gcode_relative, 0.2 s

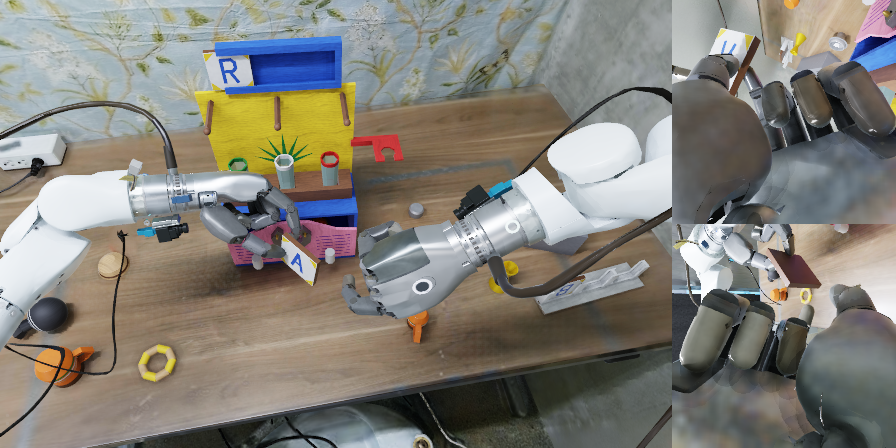R 368 -60 299, 68 39 -62, 41 -90 -13, 23, tips -52 -143 234, -50 -175 234, -22 -139 139, -2 -145 133, 13 -153 127. L 439 27 274, -66 -46 -59, 62 -78 -9, 6, tips -47 162 213, -48 178 214, -21 150 135, -3 156 125, 14 163 110. Camera 108 26 793, 57 -12 -82, -20 -98 0

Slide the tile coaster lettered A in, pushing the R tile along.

T1 G91 G1 X-2.9 Y-18.6 Z-2.5 A-0.1 B0.7 C-5.3 S25.8
T2 G91 G1 X16.1 Y14.1 Z20.6 A-1.6 B-0.7 C3.9 S0.0
